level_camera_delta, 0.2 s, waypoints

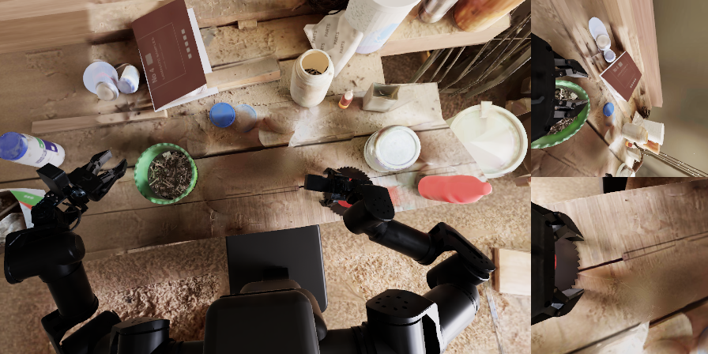R 174 941 24, -24 97 4, 15 0 99, 91. L -454 717 98, 40 53 75, 88 0 -47, 46. Camera 940, -4 100 7, 100 4 0

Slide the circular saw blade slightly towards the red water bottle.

R494486499501503508499 L500500500500500500499
